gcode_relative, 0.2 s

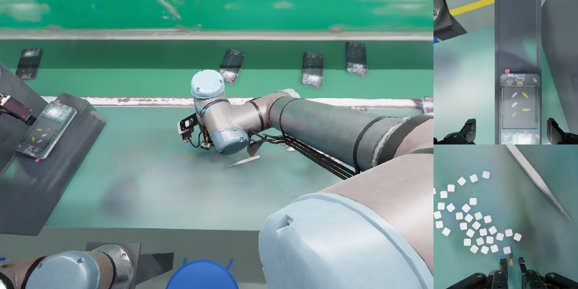R 412 18 25, 0 0 -100, -95 30 0, 16. L 359 495 263, 0 0 -100, 31 95 0, 88. Camera 71 -16 754, 41 2 -91, 2 -100 -1

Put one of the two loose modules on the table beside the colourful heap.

T1 G91 G1 X0.4 Y0.0 Z-2.8 A0.0 B0.1 C-0.4 S16.1
